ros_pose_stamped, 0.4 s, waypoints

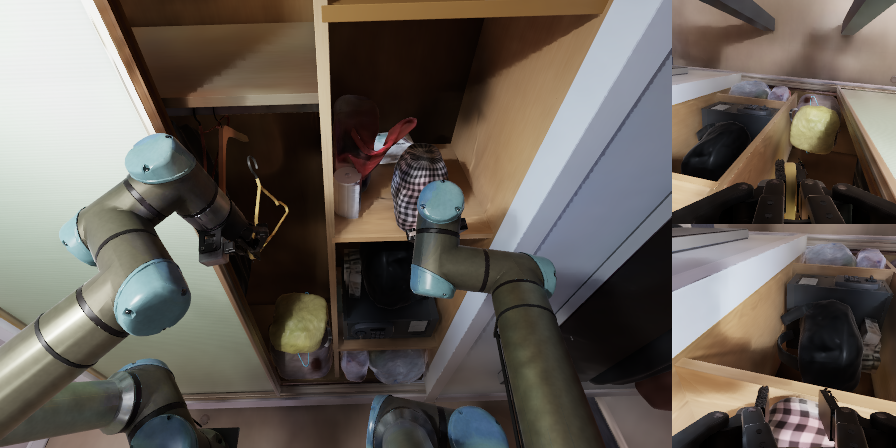R 426 -296 1325, 48 -24 -85, 0 96 -27, 43. L 319 135 1416, 22 -19 -96, -6 98 -21, 9. Camera -122 -42 1962, 69 0 -73, -3 -100 -2
right_pose: {position: {x: 0.4259, y: -0.2964, z: 1.3251}, orientation: {x: -0.032, y: 0.960, z: -0.132, w: 0.245}}
right_gripper: {position: 0.0429}
left_pose: {position: {x: 0.3191, y: 0.1348, z: 1.4158}, orientation: {x: -0.039, y: 0.988, z: -0.103, w: 0.109}}
left_gripper: {position: 0.0087}

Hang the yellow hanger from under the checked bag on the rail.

right_pose: {position: {x: 0.4258, y: -0.2965, z: 1.3250}, orientation: {x: -0.032, y: 0.960, z: -0.133, w: 0.245}}
right_gripper: {position: 0.0435}
left_pose: {position: {x: 0.4765, y: 0.1677, z: 1.4636}, orientation: {x: 0.000, y: 0.969, z: -0.003, w: 0.246}}
left_gripper: {position: 0.0002}
